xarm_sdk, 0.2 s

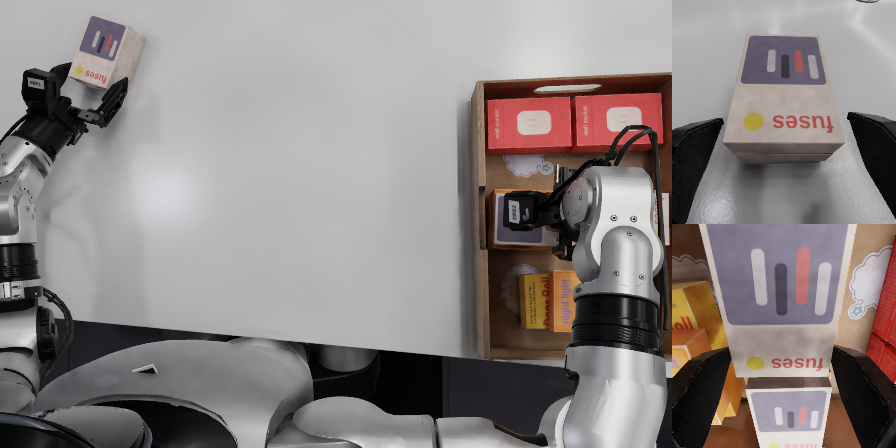R 197 -360 68, -2 0 -100, 100 -6 -2, 57. L 390 211 42, 83 -29 -48, -31 -95 3, 76. Camera 147 -198 740, 7 13 -99, 1 -99 -13
right.set_servo_cartesian([197.4, -360.5, 68.0, -179.1, 0.2, 86.8])
right.set_gripper_position(621)
left.set_servo_cartesian([390.1, 210.7, 42.1, 176.3, -61.3, -15.0])
left.set_gripper_position(833)

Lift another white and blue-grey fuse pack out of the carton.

right.set_gripper_position(428)
left.set_servo_cartesian([391.0, 211.6, 44.7, 176.9, -61.8, -15.6])
left.set_gripper_position(847)
